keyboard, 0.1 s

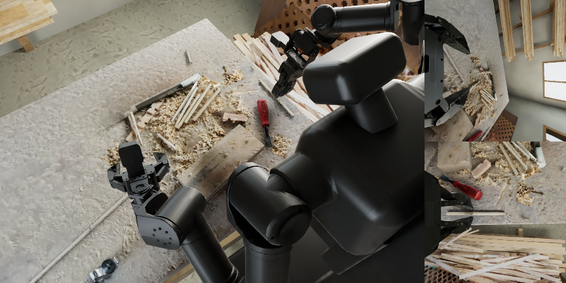R 246 1093 825, -19 98 -8, 81 20 54, 22. L -215 898 469, -27 56 78, 95 1 32, 95. Camera 1119, 0 87 50, 100 0 0

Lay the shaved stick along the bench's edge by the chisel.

R> r18 s7 z22
